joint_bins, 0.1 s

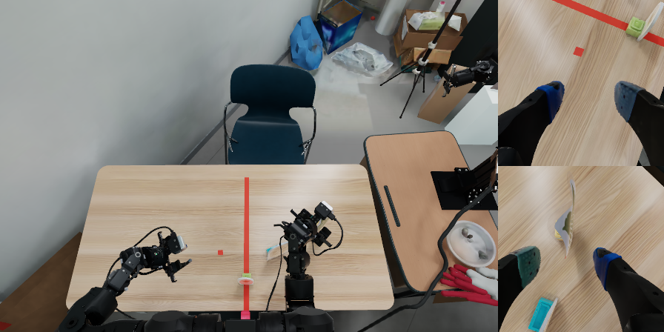R joints 18 3 0 99 -25 -40 -88, 336 -266 210, 40 -50 -77, -74 -67 6, 45. L joints -23 -79 51 98 -47 -43 10, 249 180 190, 25 -64 -73, -93 -38 1, 45. Camera 1 -19 1253, 48 -1 -88, -2 -100 0

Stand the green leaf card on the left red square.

128 129 132 117 139 128 143 128 128 128 128 128 128 128 128 127
